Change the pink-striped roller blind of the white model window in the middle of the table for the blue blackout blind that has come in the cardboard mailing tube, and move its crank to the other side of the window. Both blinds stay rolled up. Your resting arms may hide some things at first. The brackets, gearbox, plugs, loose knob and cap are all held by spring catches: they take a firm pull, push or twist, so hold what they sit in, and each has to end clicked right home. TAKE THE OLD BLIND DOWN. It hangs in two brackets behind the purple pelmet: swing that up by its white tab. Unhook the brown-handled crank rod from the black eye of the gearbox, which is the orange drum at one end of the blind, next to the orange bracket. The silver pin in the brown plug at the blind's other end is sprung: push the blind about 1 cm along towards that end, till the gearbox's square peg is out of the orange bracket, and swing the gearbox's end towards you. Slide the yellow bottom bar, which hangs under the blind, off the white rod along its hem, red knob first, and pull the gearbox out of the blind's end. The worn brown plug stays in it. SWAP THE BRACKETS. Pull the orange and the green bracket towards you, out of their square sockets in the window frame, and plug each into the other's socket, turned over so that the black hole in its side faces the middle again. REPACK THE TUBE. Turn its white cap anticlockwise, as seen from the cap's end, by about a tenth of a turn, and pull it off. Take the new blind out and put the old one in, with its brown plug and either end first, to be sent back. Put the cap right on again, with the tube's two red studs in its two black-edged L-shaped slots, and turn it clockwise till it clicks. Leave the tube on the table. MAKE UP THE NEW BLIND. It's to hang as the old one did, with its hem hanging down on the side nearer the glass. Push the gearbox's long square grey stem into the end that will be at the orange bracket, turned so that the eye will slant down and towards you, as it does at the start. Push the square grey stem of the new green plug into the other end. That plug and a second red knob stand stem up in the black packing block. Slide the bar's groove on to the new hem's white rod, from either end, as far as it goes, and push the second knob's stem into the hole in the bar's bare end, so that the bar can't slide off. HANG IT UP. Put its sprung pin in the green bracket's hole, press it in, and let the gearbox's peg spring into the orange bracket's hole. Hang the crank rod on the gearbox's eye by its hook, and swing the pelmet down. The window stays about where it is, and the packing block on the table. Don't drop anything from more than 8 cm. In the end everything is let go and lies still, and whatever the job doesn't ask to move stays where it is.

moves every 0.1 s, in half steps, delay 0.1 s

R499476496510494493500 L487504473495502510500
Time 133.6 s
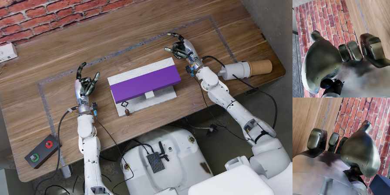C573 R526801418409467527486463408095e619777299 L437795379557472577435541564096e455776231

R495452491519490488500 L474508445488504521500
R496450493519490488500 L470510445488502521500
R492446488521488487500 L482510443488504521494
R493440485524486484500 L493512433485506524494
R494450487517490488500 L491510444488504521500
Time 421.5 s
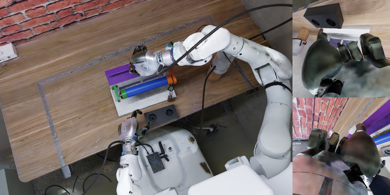C573 R495741368484588544594500533060e613719345 L497807322558565549435500576049e458763181

R497516505
R499512503
R497512505502500499500
R497514505
R497514503
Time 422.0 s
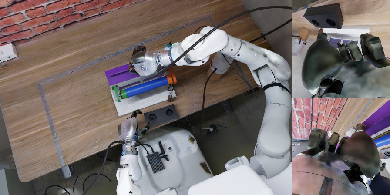C573 R494745370485588545594500533060e612722345 L497807322558565549435500576049e458763181

R499516503
R499516504
R499510503500498500460
R500504500500498500460
R499500498500500500468
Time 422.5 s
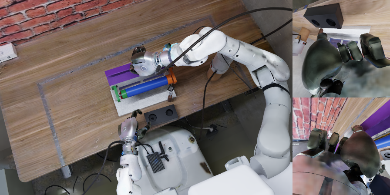C573 R494748371485588545594499533034e612723345 L497807322558565549435500576049e458763181

R499498496500500500470
R499500496500500500470
R499500496500498500470
hold
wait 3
R505494477
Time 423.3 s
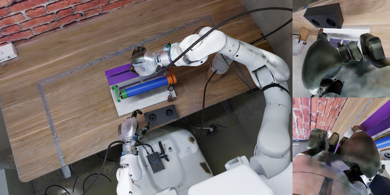C573 R494748371485588545594499533034e612724345 L497807322558565549435500576049e458763181

R513490454499500503490
R517494442
R517502440
R517510442
R518516440
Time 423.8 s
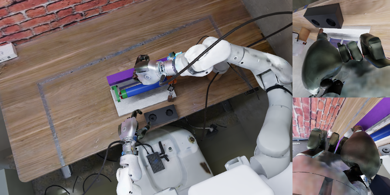C573 R498748361484588545595500533034e617725343 L497807322558565549435500576049e458763181

R517526442
R516532445
R515540449
R514546451
R511554457
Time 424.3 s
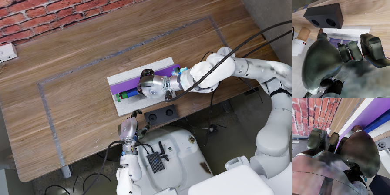C573 R502754349484587546594500533034e623730339 L497807322558565549435500576049e458763181

R511558461
R507562470
R505564477
R504562486
R502558493
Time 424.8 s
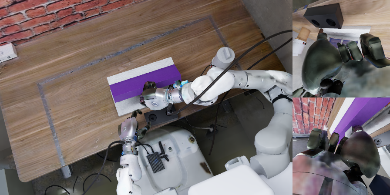C573 R504767343484587546594500534034e627737335 L497807322558565549435500576049e458763181

R499546498
R500536500
R498526501
R498520501
R500512500497500499532
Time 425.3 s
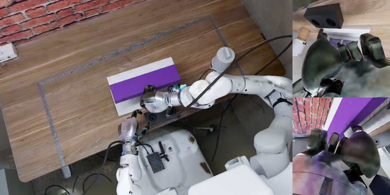C573 R504776343484588545594500534034e629742332 L497807322558565549435500576049e458763181

R499508498497500499532
R499504498497500499523
R501502504
R502502506
R504502505
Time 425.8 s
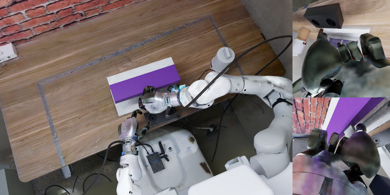C573 R503777342484588544594500534060e629742332 L497807322558565549435500576049e458763181

R503502503
R506476492
R510452478
R524438484
R541442497
R544460513
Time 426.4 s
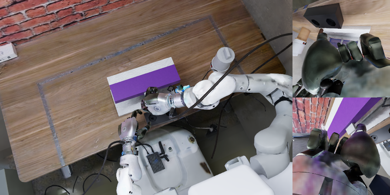C573 R508769338485589543594500534060e631738332 L497807322558565549435500576049e458763181

R535476516
R529488512
R523492507
R519492507
R516494505
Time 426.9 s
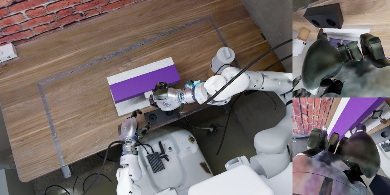C573 R515765342484589544594500534060e640731329 L497807322558565549435500576049e458763181

R514494504
R513496502
R513496502e513502488
R511496503e509506489
R505496503
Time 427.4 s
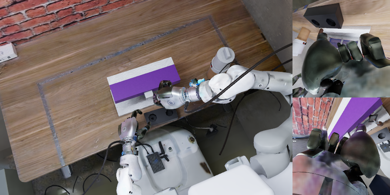C573 R519764343485588544594500534060e643729327 L497807322558565549435500576049e458763181

hold
hold
hold
hold
hold
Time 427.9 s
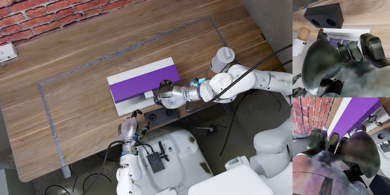C573 R519763343484588544594500534060e643729326 L497807322558565549435500576049e458763181

hold
hold
hold
hold
hold
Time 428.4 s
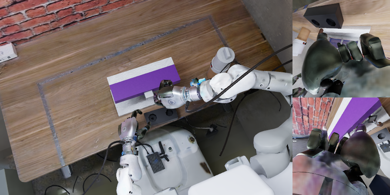C573 R519763343484588544594500534060e643729326 L497807322558565549435500576049e458763181

hold
hold
hold
hold
hold
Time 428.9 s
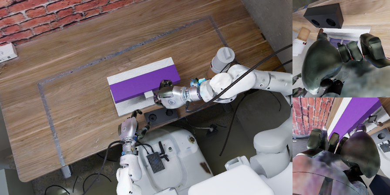C573 R519763343484588544594500534060e643729326 L497807322558565549435500576049e458763181

done
